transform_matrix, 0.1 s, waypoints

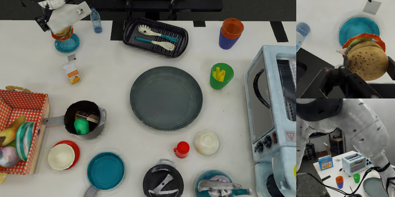R 378 -344 107, -20 -17 -96, 64 -77 0, 63. Camera 1029 -25 826, -45 0 -89, 0 100 0
matrix: 0.741 0.640 -0.203 0.378 0.616 -0.768 -0.172 -0.344 -0.266 0.003 -0.964 0.107; gripper: 0.063

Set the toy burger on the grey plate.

matrix: 0.741 0.642 -0.199 0.383 0.618 -0.767 -0.171 -0.326 -0.262 0.004 -0.965 0.111; gripper: 0.023
